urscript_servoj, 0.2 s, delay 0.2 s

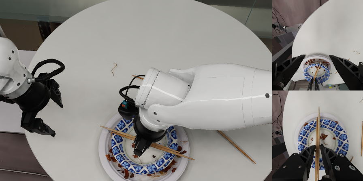R joints 11 -56 -30 -108 101 56 -10, 372 -39 112, 7 14 -99, 91 -42 0, 10. L joints 39 -40 -39 -91 -174 -22 89, 426 188 137, -5 -31 -95, 99 -16 0, 70. Camera 67 -17 827, 54 -1 -84, -2 -100 0
servoj([0.1914, -0.9830, -0.5220, -1.8788, 1.7705, 0.9753, -0.1662]) # right
rq_move(220) # right
servoj([0.6781, -0.6900, -0.6777, -1.5838, -3.0333, -0.3921, 1.5606]) # left
rq_move(5) # left

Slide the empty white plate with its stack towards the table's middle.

servoj([0.2340, -1.0752, -0.6298, -1.8581, 1.8338, 0.8710, -0.1807]) # right
rq_move(255) # right
rq_move(0) # left
